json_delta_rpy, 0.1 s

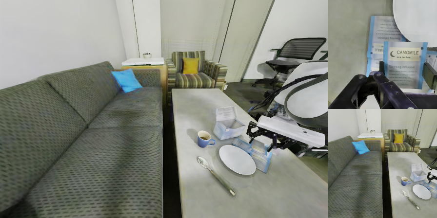R 587 -10 63, 0 1 -100, 80 60 1, 59. Camera 367 457 457, 83 -14 -54, -18 -98 -2

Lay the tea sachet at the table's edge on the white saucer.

{"arm": {"position": {"x": -1.6, "y": 14.0, "z": 0.1}, "grip": 0.21}}
